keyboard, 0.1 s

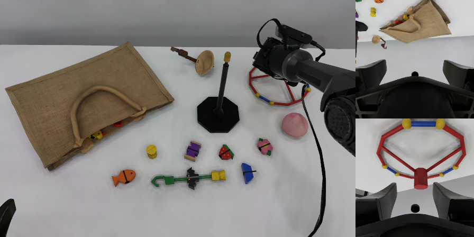R 275 607 539, 42 76 50, -78 2 63, 55. L -294 397 118, 8 51 86, -99 -3 11, 99. Camera 698, -2 84 54, 100 2 0

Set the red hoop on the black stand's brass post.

R> x1
